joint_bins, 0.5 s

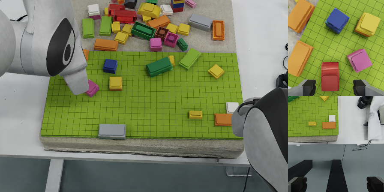R joints -1 -37 1 -159 1 120 45, 325 -249 249, -3 1 -100, -1 -100 -1, 78. L joints -12 23 5 -124 -3 147 104, 561 181 63, 0 0 -100, -89 -45 0, 50. Camera 120 -19 786, 46 2 -89, 4 -100 0

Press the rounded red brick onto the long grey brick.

128 128 128 128 128 128 128 255 128 131 130 133 129 126 124 163
